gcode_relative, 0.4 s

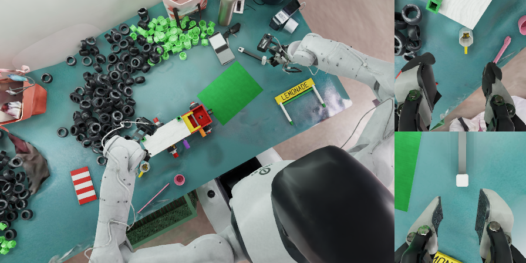R 481 -348 107, 34 20 -92, 52 -86 0, 38. L 370 342 258, 0 0 -100, -86 -50 0, 49. Camera 296 130 1265, 4 -2 -100, -48 -88 0

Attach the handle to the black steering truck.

T1 G91 G1 X9.8 Y4.6 Z-22.0 A-0.3 B0.4 C0.0 S37.9
T2 G91 G1 X0.0 Y0.2 Z-0.2 A0.0 B0.0 C0.0 S50.1
